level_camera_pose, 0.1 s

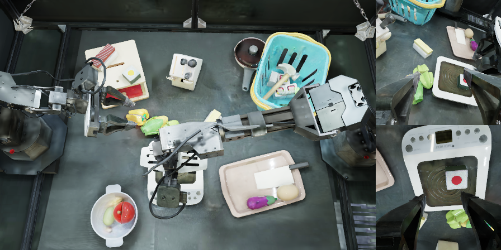R -17 785 199, 6 100 0, -100 5 8, 45. L -132 715 311, 93 38 4, 16 -32 -93, 60. Camera 895, 1 93 37, 100 -1 0
R496696300506600500400505508045 L467679328593538504516468407060

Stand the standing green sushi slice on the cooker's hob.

R511692288502600500401502513044
